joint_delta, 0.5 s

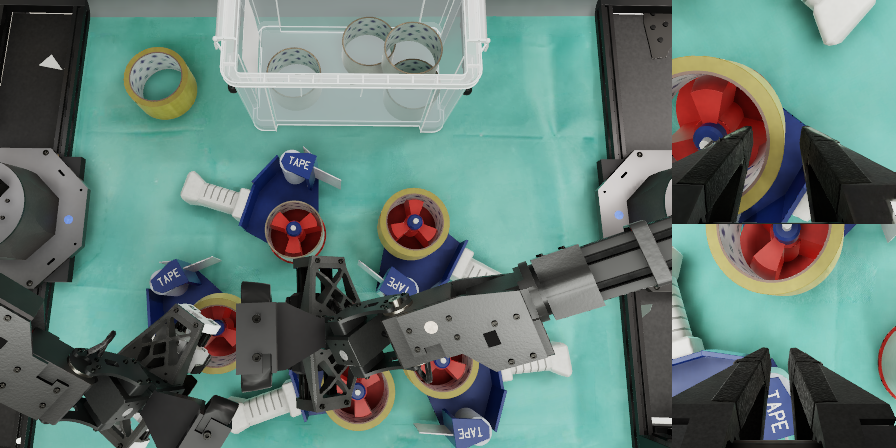R joints 19 22 1 -17 35 28, -153 66 125, -3 58 -81, 100 4 0, 6. L joints -38 -2 33 9 45 -13, -204 176 90, -6 -25 -97, -85 52 -8, 26. Camera -133 3 687, 19 1 -98, 1 -100 -1

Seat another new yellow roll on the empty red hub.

R503502503501498496499 L506523541502438503474
